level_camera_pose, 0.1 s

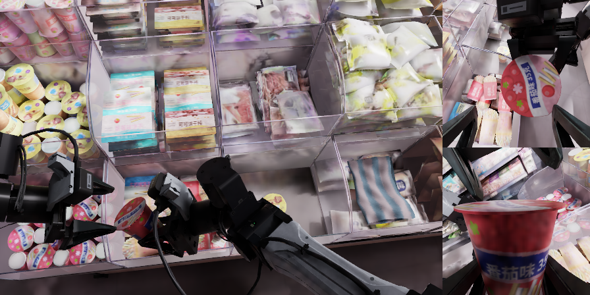R -124 585 114, -92 36 -13, 5 46 89, 51. L -193 538 142, 81 57 10, 24 -18 -95, 76. Camera 945, 1 90 44, 100 -1 0
R469646278408536487505546589051 L452635286581557510524482405076

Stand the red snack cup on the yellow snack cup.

R471649278408535485499537593010 L454632285586551502515480403094
